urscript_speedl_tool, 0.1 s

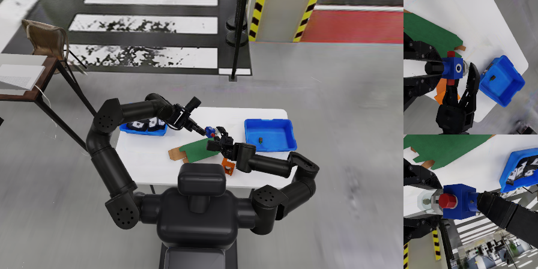R 82 1096 654, -28 47 84, 31 -78 54, 44. L -1 1032 614, 56 82 9, 57 -30 -77, 25. Camera 1323, -1 86 50, 100 1 0

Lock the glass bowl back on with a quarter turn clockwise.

speedl(in_tool([0.019, 0.004, -0.007, 0.00, 0.00, 0.00]), a=5) # right
rq_move(255) # right
speedl(in_tool([0.000, 0.000, 0.000, 0.00, 0.00, 0.00]), a=5) # left
rq_move(255) # left
